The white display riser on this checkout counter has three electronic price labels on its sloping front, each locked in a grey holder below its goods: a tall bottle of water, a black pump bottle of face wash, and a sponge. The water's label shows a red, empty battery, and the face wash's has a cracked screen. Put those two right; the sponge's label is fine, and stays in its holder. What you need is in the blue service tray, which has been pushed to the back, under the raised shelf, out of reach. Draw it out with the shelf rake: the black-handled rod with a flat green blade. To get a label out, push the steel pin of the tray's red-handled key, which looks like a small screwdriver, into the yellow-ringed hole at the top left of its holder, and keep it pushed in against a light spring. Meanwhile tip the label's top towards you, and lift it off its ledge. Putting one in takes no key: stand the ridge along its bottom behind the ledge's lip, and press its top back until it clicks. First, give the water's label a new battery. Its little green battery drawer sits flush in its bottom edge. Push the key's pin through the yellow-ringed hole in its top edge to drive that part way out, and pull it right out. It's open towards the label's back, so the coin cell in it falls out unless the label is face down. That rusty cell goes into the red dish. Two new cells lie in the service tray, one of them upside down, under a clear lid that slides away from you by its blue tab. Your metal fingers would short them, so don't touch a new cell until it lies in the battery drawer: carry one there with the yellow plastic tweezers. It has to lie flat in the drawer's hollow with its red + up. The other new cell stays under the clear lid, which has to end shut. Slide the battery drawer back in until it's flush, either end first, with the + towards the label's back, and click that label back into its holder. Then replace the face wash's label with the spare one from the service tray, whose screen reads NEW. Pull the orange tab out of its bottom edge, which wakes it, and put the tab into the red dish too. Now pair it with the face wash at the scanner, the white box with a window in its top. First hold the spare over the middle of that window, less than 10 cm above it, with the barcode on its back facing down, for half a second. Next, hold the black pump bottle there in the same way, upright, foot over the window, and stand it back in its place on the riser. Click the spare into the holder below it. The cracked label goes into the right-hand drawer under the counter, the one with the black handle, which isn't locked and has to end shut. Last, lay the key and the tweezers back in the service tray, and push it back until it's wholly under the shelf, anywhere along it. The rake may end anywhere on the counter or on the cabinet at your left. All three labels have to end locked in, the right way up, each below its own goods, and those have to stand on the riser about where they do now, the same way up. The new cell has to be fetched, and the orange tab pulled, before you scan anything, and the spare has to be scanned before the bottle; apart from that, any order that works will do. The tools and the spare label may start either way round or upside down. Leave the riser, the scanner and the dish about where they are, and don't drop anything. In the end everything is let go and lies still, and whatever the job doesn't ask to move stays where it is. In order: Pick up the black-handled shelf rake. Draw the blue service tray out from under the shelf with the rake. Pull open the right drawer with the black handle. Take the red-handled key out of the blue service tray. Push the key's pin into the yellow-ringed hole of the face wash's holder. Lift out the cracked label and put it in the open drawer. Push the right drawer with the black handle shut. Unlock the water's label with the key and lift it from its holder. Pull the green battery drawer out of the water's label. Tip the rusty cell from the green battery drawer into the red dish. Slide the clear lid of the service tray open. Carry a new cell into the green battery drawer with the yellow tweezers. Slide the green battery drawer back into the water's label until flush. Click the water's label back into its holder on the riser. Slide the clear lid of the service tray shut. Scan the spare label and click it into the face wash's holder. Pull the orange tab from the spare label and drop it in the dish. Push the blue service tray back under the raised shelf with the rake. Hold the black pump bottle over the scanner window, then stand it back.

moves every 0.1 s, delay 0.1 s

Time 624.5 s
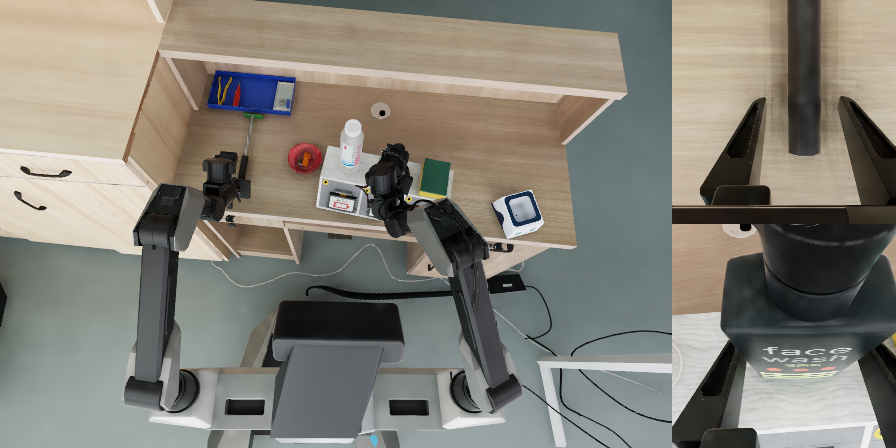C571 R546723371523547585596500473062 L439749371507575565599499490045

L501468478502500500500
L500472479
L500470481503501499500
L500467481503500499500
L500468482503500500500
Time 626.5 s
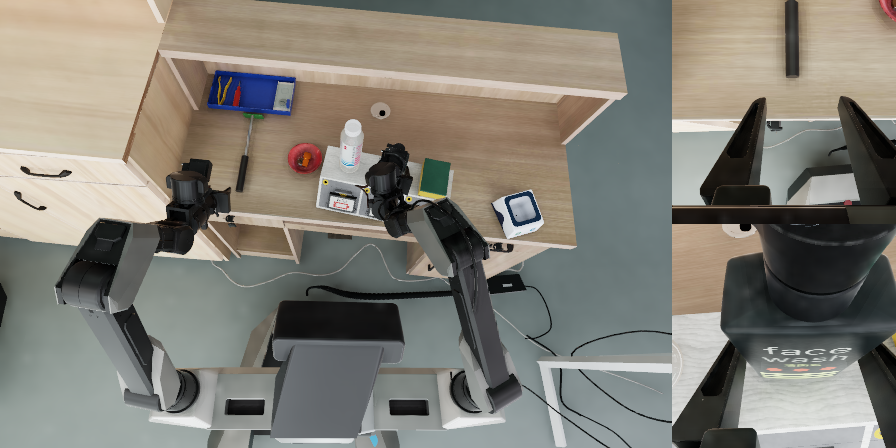C571 R546723371524547585596500473062 L437712348508568573599500489045

hold
L501498500
L501498501
L501498500
hold
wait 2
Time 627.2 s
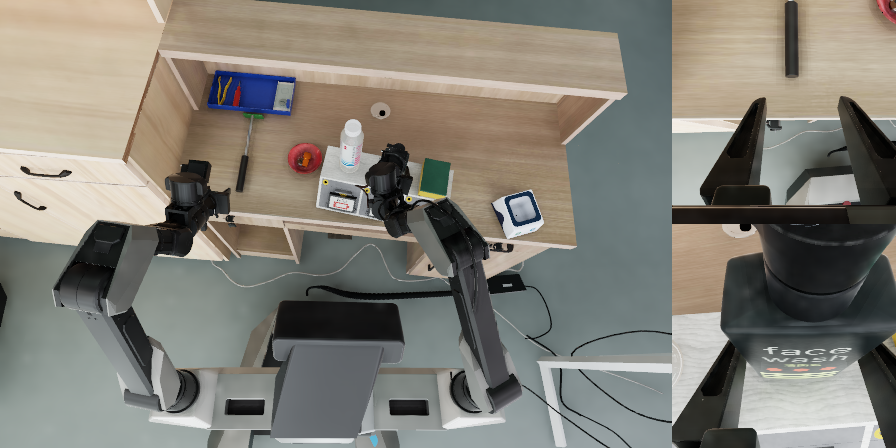C571 R546723371524547585596500473062 L437711348508567574599499489045

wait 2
R503486499
R506472498
R523460494
R539449495504501502490
R552442496506503503490
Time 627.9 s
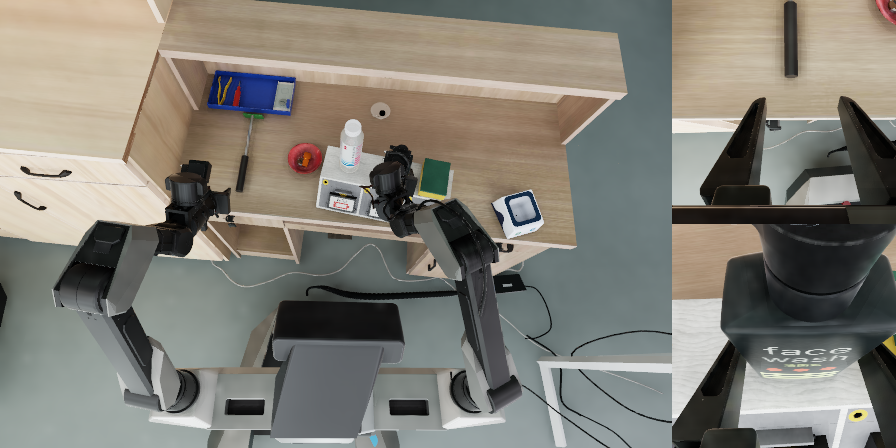C571 R550720368523552583597496476062 L437711348508567574599499489045

R554441495507503503490
R554444494507502502490
R554446493506502502490
R550455494506503502490
R546463494507503501490
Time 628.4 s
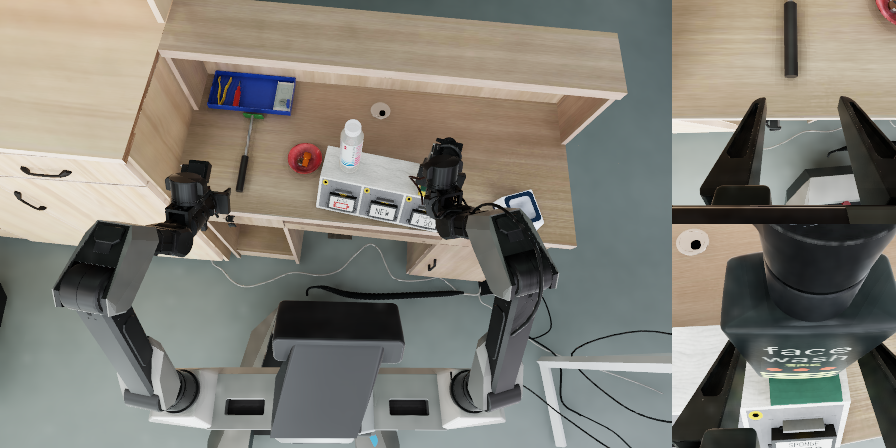C571 R573704363523552583597498475062 L437711348508567574599499489045

R542470494506502501490
R528476497505502501490
R529480497505502500490
R532486495505501500490
R542488493505502500490
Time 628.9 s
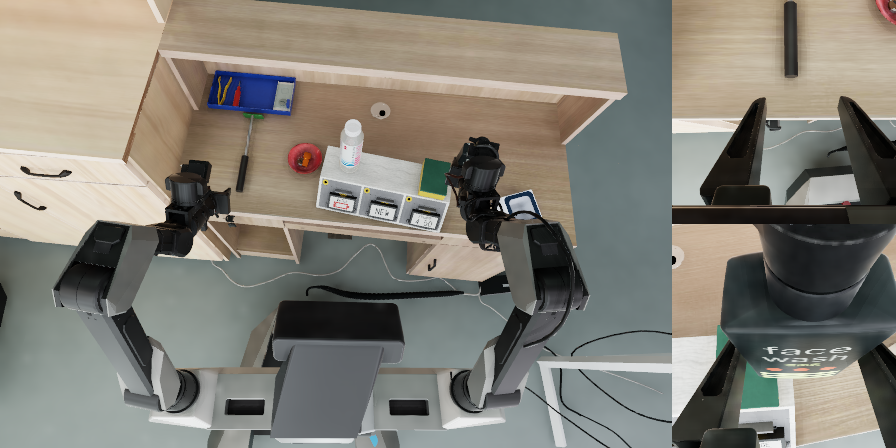C571 R586698360523551583597499474062 L437711348508567574599499489045

R531486497505503500490
R529490497505503500490
R531495496505501500490
R539500494504502499490
R530498496503502499490
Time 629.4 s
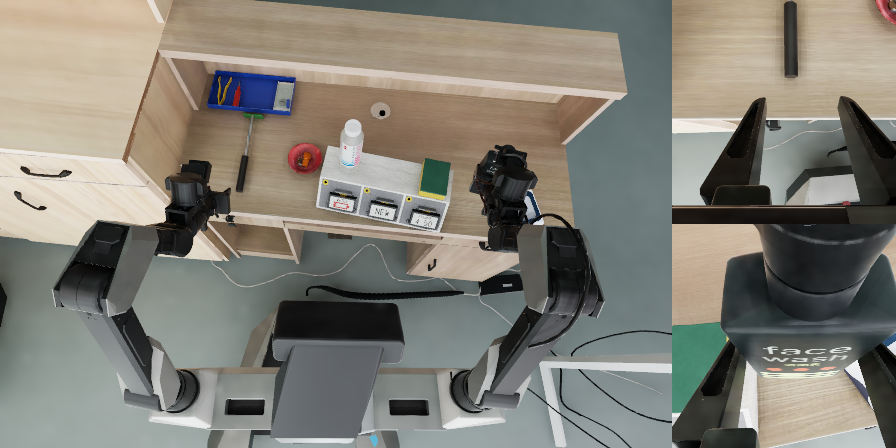C571 R602701356523550583596500473062 L437711348508567574599499489045

R527501497503502500490
R530503497504501500490
R537509494504502499490
R528504496503502499490
R526506496503502499490
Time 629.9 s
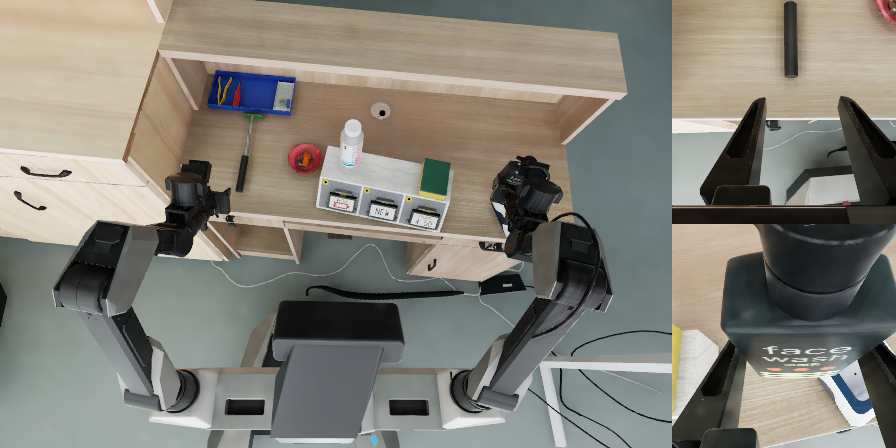C571 R616707352525550583596501471062 L437711348508567574599499489045

R528507497504500499490
R532512496503501499490
R526508496502502499490
R521505498502501498490
R519501500503500498490
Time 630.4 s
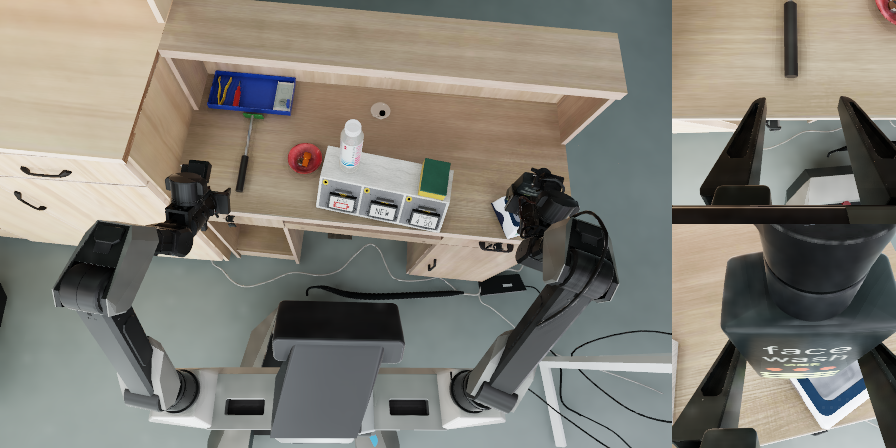C571 R626714350525550583596501471062 L437711348508567574599499489045

R519500500504501499490
R517498501504501498490
R513496502504501498490
R510495502504500498490
R509493503504500498490
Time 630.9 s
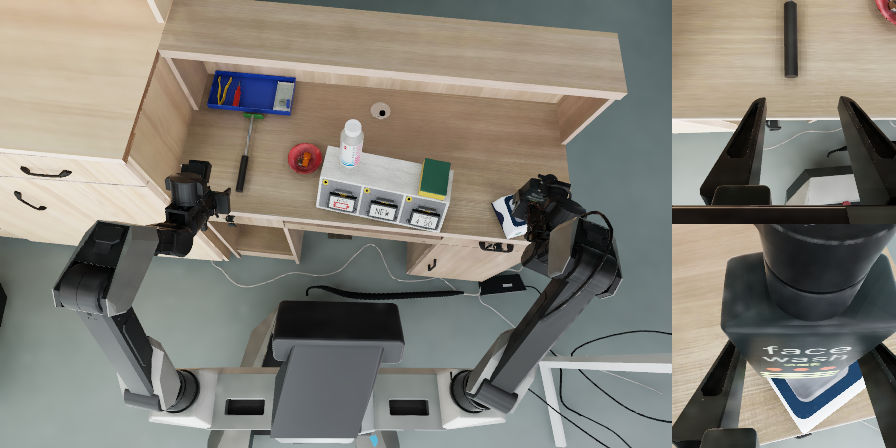C571 R632719348525550583595501470062 L437711348508567574599499489045

R510493503504500498490
R509493503504500498490
R510492503504500498490
R507491503503500498490
R505489504504500498490
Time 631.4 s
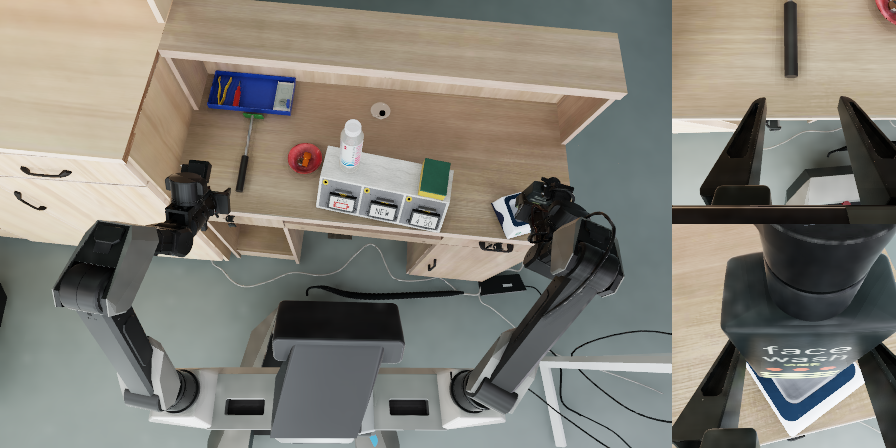C571 R635721347525550583595501470062 L437711348508567574599499489045

R503488504504500498490
R502488504504500498490
R502487504504500498490
R502487504504500498490
R502490503503500498490
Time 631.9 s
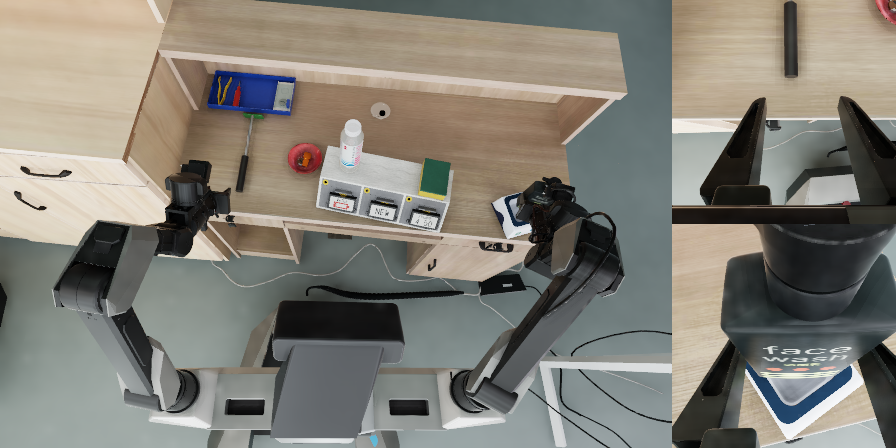C571 R636721348526549583595501470062 L437711348508567574599499489045

R501492503
R501495502
R500497501
hold
hold
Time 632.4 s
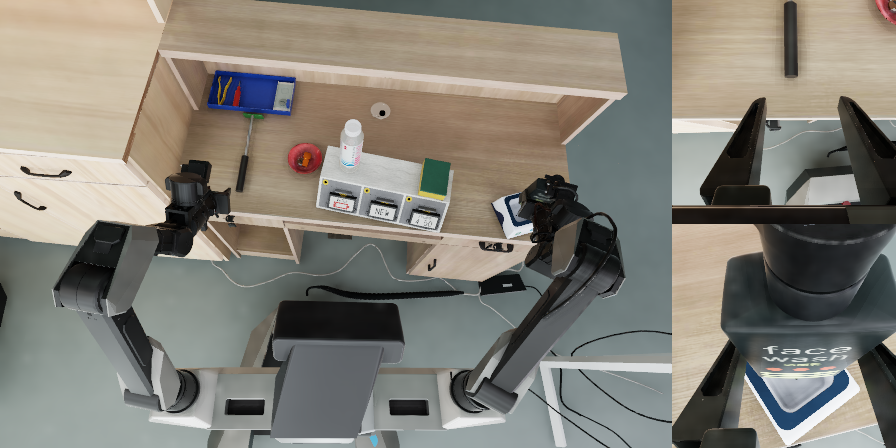C571 R636719348526547584595500470062 L437711348508567574599499489045

hold
R481487504
R461474508
R446461514501497501490
R443456515502496500490
R452461513502497499490
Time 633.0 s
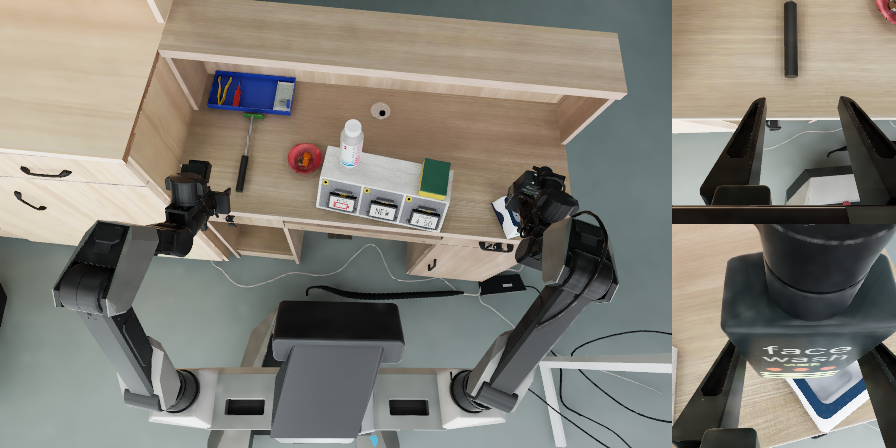C571 R624711351527549583595500469062 L437711348508567574599499489045

R457468512502497500490
R462475510
R474484506
R472486507
R469488507
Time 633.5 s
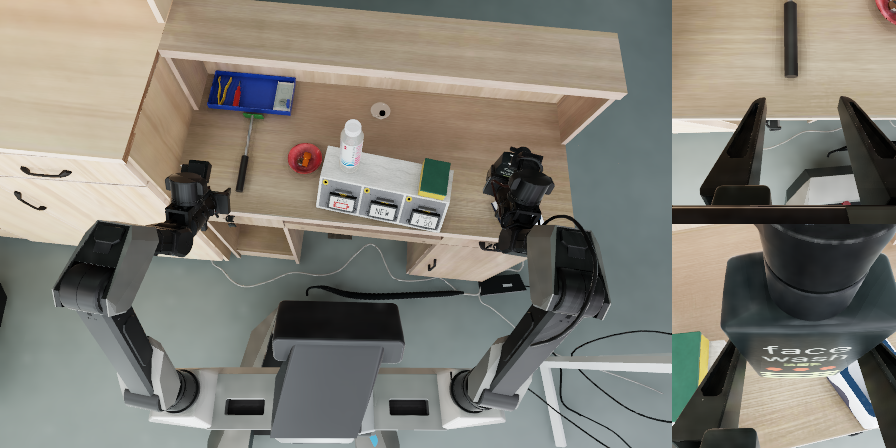C571 R608699355526548584596500471062 L437711348508567574599499489045

R460486509
R471490507
R470494507
R468498507500499500490
R458500510
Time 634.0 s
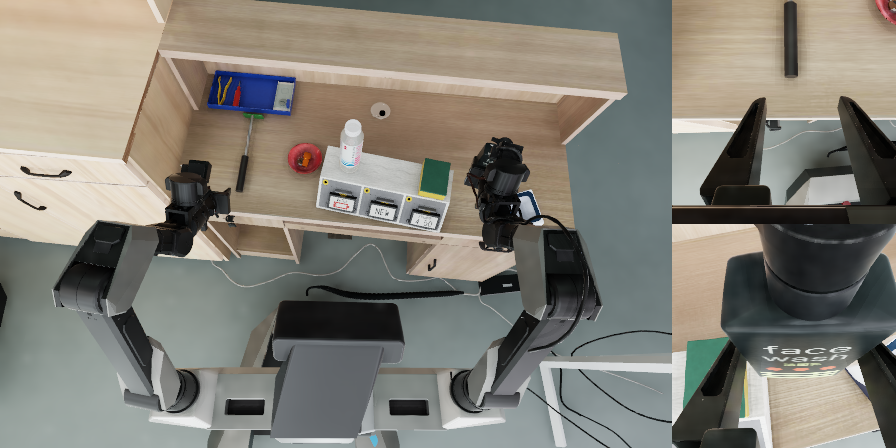C571 R597695358527547584595500470062 L437711348508567574599499489045

R469503507
R470508506
R468512507
R459515508
R470513505498497500490
